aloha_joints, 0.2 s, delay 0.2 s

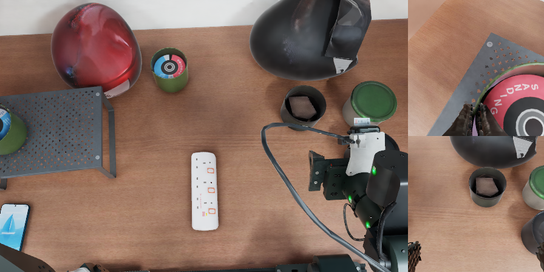R joints 1 41 57 -57 0 0, 226 -245 292, 77 0 -64, 1 -100 0, 91. L joints 42 90 69 -25 6 7, 335 530 221, 60 39 -70, 54 -84 0, 7. Camera 42 10 909, 36 0 -93, -4 -100 -1
[0.735, 1.564, 1.209, -0.438, 0.103, 0.115, 0.08, 0.011, 0.714, 1.001, -0.987, -0.008, -0.001, 1.00]

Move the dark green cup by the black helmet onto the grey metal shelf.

[0.735, 1.572, 1.229, -0.467, 0.101, 0.115, 0.27, 0.011, 0.714, 1.001, -0.987, -0.008, -0.001, 1.00]
